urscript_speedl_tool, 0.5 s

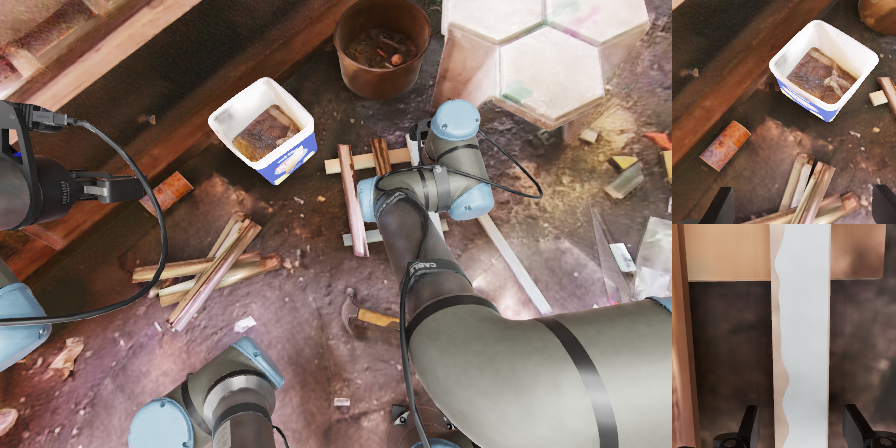R 160 887 341, 0 100 0, 99 0 14, 57. L -353 493 217, 8 88 46, 99 -2 -13, 87. Camera 914, -6 96 28, 100 7 0

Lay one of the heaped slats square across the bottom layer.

speedl(in_tool([-0.018, 0.003, -0.095, 0.00, 0.00, -0.03]), a=5) # right
rq_move(89) # right
speedl(in_tool([0.000, 0.000, 0.000, 0.00, 0.00, 0.00]), a=5) # left
rq_move(1) # left
